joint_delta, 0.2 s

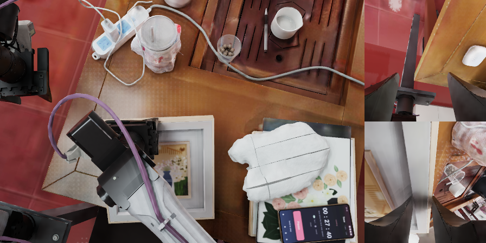R joints 60 114 99 -52 21 -51, 299 45 150, 50 14 -86, 82 25 52, 25. L joints 5 100 86 -72 -1 -13, 299 322 138, 6 2 -100, 32 -95 0, 66. Camera 198 -49 833, 19 5 -98, 26 -97 0

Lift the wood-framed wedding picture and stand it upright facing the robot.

R542384406563601495475 L500500500500500500501
